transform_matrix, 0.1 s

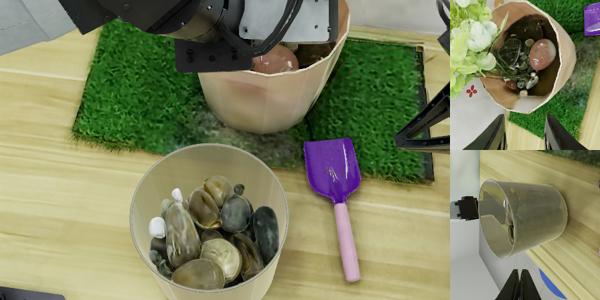R 188 -142 224, -13 80 -59, 18 -57 -80, 4. L 250 37 299, 58 -21 -79, -81 -15 -56, 30. Camera -125 1 740, 47 6 -88, 13 -99 0
right matrix: 0.976 0.180 -0.125 0.188 0.207 -0.568 0.796 -0.142 0.072 -0.803 -0.592 0.224; gripper: 0.004
left matrix: -0.003 -0.813 0.582 0.250 -0.966 -0.149 -0.213 0.037 0.260 -0.562 -0.785 0.299; gripper: 0.030

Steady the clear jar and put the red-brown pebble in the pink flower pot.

done
